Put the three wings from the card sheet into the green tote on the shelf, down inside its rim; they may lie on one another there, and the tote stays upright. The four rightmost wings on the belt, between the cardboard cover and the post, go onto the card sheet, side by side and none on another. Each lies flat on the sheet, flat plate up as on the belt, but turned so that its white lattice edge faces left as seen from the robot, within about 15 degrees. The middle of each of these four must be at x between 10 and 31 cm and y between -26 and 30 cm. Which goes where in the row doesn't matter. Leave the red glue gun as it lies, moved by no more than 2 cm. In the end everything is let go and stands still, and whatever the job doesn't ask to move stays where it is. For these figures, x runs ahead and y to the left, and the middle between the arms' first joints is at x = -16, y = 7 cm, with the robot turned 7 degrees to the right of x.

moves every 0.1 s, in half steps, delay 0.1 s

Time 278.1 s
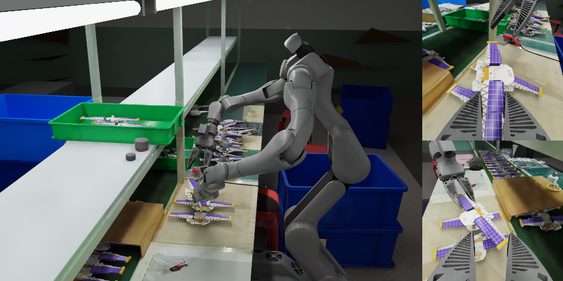C520 R475714716464566434412500548074e586646793 L487729668476566572594496535048e558616565

R443534484489532495500e499548448 L519518463498468502490e552490483
R445534481489532495500e496548444 L534524467500468498490
R447540481491532495500 L538524466499468496490
R447538481491532495500 L527516464500466500490
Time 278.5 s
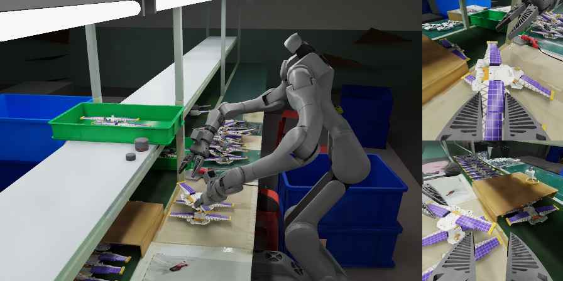C520 R464720714453564439423504564074e585653784 L488731662461565565584497554048e565614562

R443536482491532495500 L525512462500466500490e549500491
R445536479491532493500 L527510464500468500490e559508492
R445534479491532493500 L539520464499466496490
R443532480491532495500 L537518464499466496490
